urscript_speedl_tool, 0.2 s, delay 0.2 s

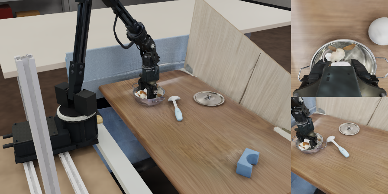R 5 433 823, 1 100 0, 47 0 -88, 40. Camera 448, 0 47 88, 100 0 0

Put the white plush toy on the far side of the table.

speedl(in_tool([0.023, 0.003, -0.064, -0.01, -0.02, 0.01]), a=5)
rq_move(87)
